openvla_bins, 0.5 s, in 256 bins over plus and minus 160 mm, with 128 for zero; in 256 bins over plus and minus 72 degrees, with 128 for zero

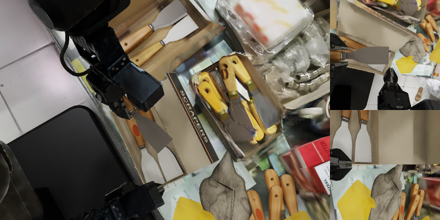R -21 178 880, 57 -15 80, 44 89 -14, 2. L -71 -6 800, 21 54 82, -71 66 -25, 21. Camera 951, 0 -17 -99

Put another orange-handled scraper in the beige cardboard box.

128 128 128 128 128 128 0 135 162 169 135 124 159 0
